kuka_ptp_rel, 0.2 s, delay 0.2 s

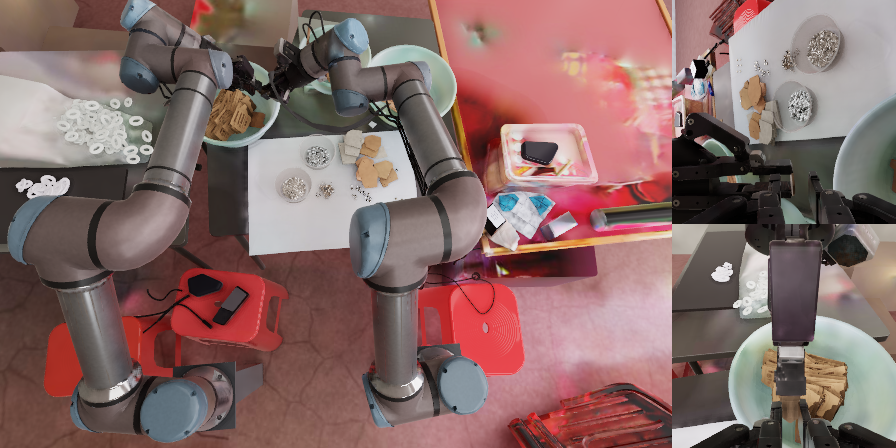R joints 96 -48 64 -120 -46 110, 765 95 223, 9 70 -71, 99 -14 0, 16. L joints 81 -45 54 -99 -135 0, 770 128 238, -10 -70 -71, 10 70 -71, 25. Camera 108 -6 1108, 29 -6 -95, -8 -100 4

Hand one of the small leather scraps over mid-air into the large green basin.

R: GRIP(5.0)
L: GRIP(0.1)
